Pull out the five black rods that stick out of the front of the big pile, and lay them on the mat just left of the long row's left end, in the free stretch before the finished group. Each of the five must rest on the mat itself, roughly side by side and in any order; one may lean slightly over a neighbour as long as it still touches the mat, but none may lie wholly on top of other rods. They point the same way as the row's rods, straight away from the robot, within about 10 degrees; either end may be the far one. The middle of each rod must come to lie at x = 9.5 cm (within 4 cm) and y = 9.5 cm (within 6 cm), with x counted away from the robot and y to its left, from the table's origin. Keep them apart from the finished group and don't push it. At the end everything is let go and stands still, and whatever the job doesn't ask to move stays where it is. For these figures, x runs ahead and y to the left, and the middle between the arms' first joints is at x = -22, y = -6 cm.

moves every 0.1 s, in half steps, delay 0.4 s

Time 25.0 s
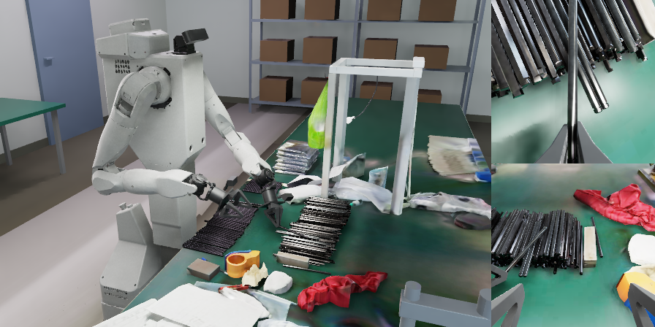C520 R504685624588536468465503406089e357676686 L535715649525576439432469433007e486672785

L501486502
L496480506
L491472510e518488519
L481472511e517486524
L486474514
L490486508
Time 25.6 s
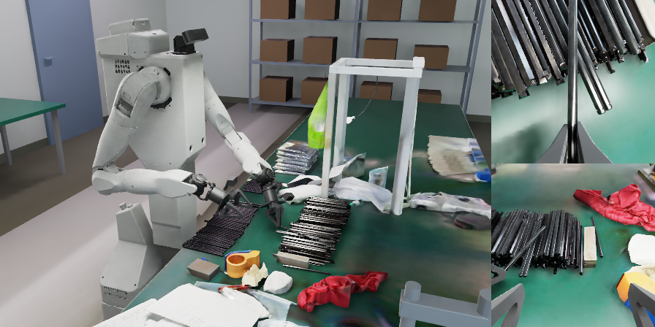C520 R504685624588536468465503406089e357676686 L536713650525576440433469433007e486671786

L492496501
L496500499
L496500499
L496500499
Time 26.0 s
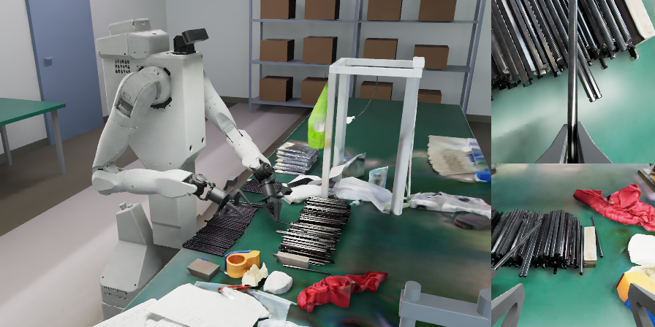C520 R504685624588536468465503406089e357676686 L534709652525576440432469433007e488670788

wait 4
L489492517500496500493
L480486533500494500493
L462484565500490500493
L450488590501486502493
L441494608501486502493
L441504613503486501493
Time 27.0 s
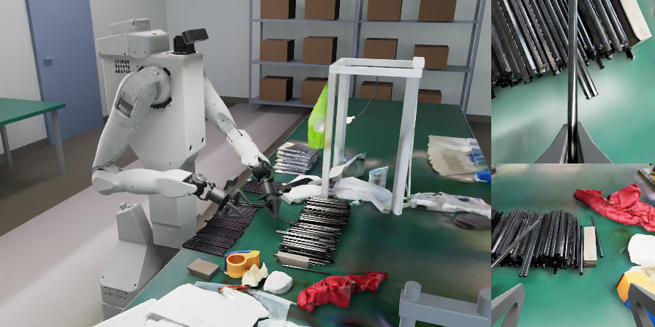C520 R504685624588536468465503406089e357676686 L532705654527575439433469432007e486670793

L446510615503484501493
L448512616501484502493
L448518616503486501493e424476602
L450524620506486500493e421470599
